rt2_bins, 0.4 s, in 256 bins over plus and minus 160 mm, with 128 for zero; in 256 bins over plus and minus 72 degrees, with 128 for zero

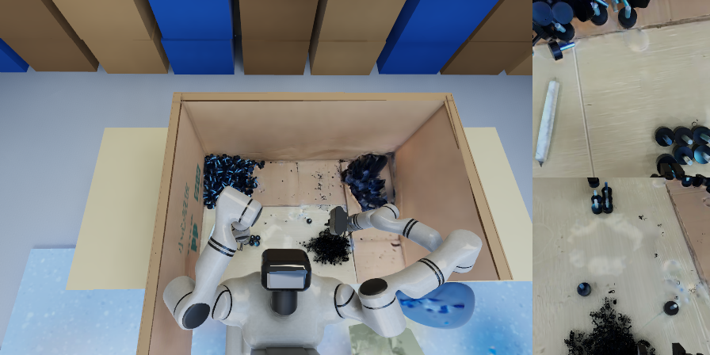R 257 -225 111, 5 34 -94, 99 -14 0, 31. L 215 124 51, 1 0 -100, -14 -99 0, 5. Camera 40 57 1237, 37 -2 -93, -1 -100 2

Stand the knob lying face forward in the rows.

0 128 128 128 128 128 128 123 129 128 114 128 128 128 255
